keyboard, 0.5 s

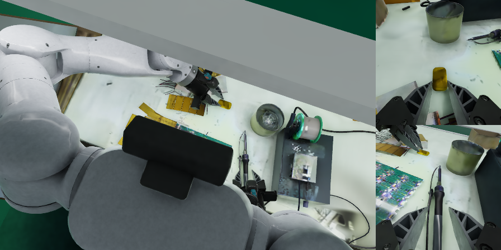R 173 807 73, 9 64 77, 99 -11 -3, 33. L 100 822 303, 67 71 -24, -34 0 -94, 25. Camera 834, 0 96 26, 100 0 0

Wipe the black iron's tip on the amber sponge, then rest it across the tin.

R> d2 f10 w2 x33 L> x11
